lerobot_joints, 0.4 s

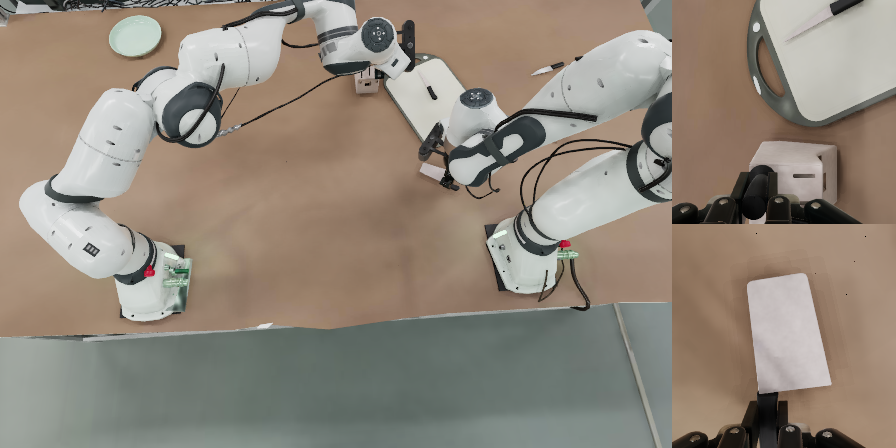R joints 29 -10 17 -174 12 156 -19, 188 -353 36, -10 -7 -99, 81 -59 -4, 17. L joints -43 59 -25 -58 60 131 7, 556 -166 162, 56 -15 -81, -82 -2 -57, 16. Camera -286 18 1078, 33 -2 -94, -7 -100 0
{"right_j1.pos": 28.7, "right_j2.pos": -10.3, "right_j3.pos": 16.6, "right_j4.pos": -174.0, "right_j5.pos": 12.0, "right_j6.pos": 156.3, "right_j7.pos": -19.4, "right_grip.pos": 19, "left_j1.pos": -42.7, "left_j2.pos": 59.0, "left_j3.pos": -24.7, "left_j4.pos": -58.0, "left_j5.pos": 60.0, "left_j6.pos": 130.9, "left_j7.pos": 6.6, "left_grip.pos": 18}

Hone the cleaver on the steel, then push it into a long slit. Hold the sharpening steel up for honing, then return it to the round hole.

{"right_j1.pos": 28.6, "right_j2.pos": -13.4, "right_j3.pos": 15.2, "right_j4.pos": -173.6, "right_j5.pos": 12.6, "right_j6.pos": 152.4, "right_j7.pos": -21.6, "right_grip.pos": 0, "left_j1.pos": -42.7, "left_j2.pos": 57.9, "left_j3.pos": -25.0, "left_j4.pos": -59.0, "left_j5.pos": 59.8, "left_j6.pos": 130.2, "left_j7.pos": 6.2, "left_grip.pos": 0}
